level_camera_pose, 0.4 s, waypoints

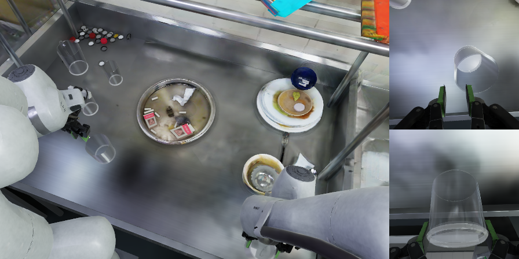R 209 937 162, -12 94 -33, 94 1 -34, 82. L -403 845 521, 7 99 8, 94 -4 -33, 34. Camera 974, 0 84 54, 100 0 0
R552734291488594467594501466082 L399711380507599508594496467034

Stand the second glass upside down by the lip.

R552734291488594467594501466088 L400721382507599508594496467034
